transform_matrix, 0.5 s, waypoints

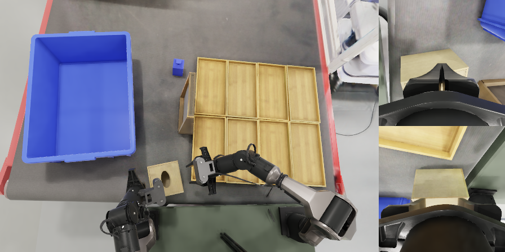R 191 127 115, -17 64 -75, -98 -22 3, 52. L 150 303 116, 36 -9 -93, 92 19 34, 0. Camera 149 205 952, 25 -8 -96, 0 -100 8
right matrix: 0.139 -0.976 -0.168 0.191 -0.734 -0.215 0.644 0.127 -0.665 0.034 -0.746 0.115; gripper: 0.052
left matrix: -0.148 0.920 0.362 0.150 0.977 0.193 -0.092 0.303 -0.155 0.340 -0.928 0.116; gripper: 0.000

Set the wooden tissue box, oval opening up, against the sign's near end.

right matrix: 0.134 -0.979 -0.157 0.191 -0.707 -0.205 0.677 0.133 -0.695 0.020 -0.719 0.129
left matrix: -0.138 0.923 0.358 0.151 0.978 0.185 -0.100 0.303 -0.159 0.336 -0.928 0.116
